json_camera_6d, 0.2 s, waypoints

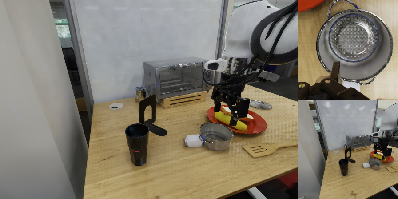R 266 68 521, 3 91 42, 16 41 -90, 88. Camera 414, -3 -91 -42
{"arm": {"position": [0.266, 0.068, 0.521], "rotation": [0.986, -0.091, 0.137, 0.163, 0.410, -0.897], "gripper": 0.088}}

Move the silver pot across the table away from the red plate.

{"arm": {"position": [0.267, 0.076, 0.518], "rotation": [0.986, -0.091, 0.137, 0.163, 0.410, -0.897], "gripper": 0.048}}
